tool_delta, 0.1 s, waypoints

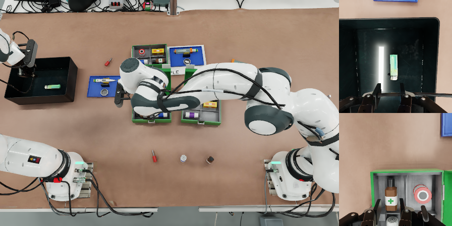R -152 952 370, -2 100 -9, 1 9 100, 34. L -678 866 537, 1 100 0, 5 0 -100, 35. Camera 1034, -1 94 35, 100 1 0

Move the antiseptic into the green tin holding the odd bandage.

R499498506502500499501 L500501500500500500499
